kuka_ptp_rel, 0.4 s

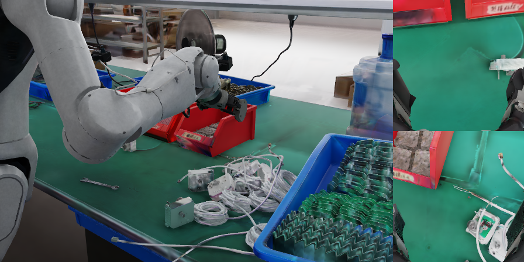R joints -97 -45 102 -117 -44 -3 49, 455 -347 176, 77 20 -60, 26 -97 0, 120. L joints 82 -73 -52 -125 91 35 -74, 389 94 151, 69 -9 -72, -12 -99 1, 112. Camera -477 -1029 525, 72 61 -33, 64 -77 0

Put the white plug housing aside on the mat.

L: PTP_REL {A1 -0.34, A2 -12.73, A3 8.67, A4 9.30, A5 13.70, A6 3.97, A7 -6.47}
